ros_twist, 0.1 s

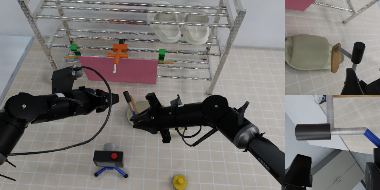R 303 51 222, 8 87 -49, -52 -39 -76, 15. L 331 128 285, 55 -64 -54, -29 -75 59, 40. Camera 10 11 764, 58 5 -81, 8 -100 0

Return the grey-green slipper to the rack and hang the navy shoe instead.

right_twist: {linear: {x: 0.000, y: 0.000, z: 0.000}, angular: {x: 0.00, y: 0.00, z: 0.00}}
right_gripper: {position: 0.000}
left_twist: {linear: {x: 0.026, y: -0.030, z: -0.026}, angular: {x: 0.00, y: 0.00, z: 0.00}}
left_gripper: {position: 0.040}
